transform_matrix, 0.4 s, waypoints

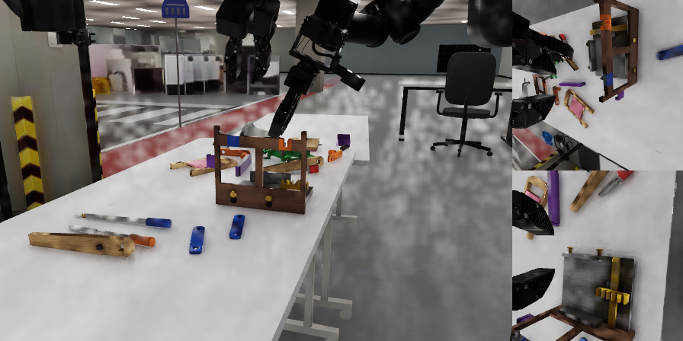R 406 -120 139, 42 1 -91, -3 100 0, 47. L 437 18 281, 27 -55 -79, 96 10 27, 29. Camera 174 842 318, 27 -92 -27, -96 -28 0
right matrix: -0.909 -0.032 0.415 0.406 -0.031 0.999 0.010 -0.120 -0.415 -0.003 -0.910 0.139; gripper: 0.047
left matrix: 0.069 0.959 0.275 0.437 0.831 0.097 -0.547 0.018 -0.552 0.266 -0.790 0.281; gripper: 0.029

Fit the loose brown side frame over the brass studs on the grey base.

right matrix: -0.849 0.022 0.528 0.477 0.070 0.995 0.071 -0.251 -0.524 0.097 -0.846 0.133; gripper: 0.048
left matrix: 0.069 0.959 0.275 0.437 0.831 0.097 -0.547 0.018 -0.552 0.266 -0.791 0.281
